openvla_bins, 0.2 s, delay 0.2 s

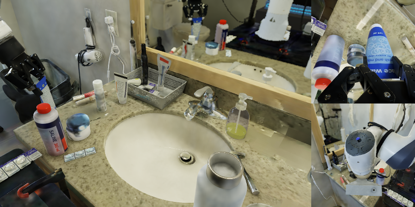R -351 -47 752, 48 75 47, 8 -57 82, 50. Camera 523, 0 -82 -57

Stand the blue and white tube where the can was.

165 136 111 129 138 134 29
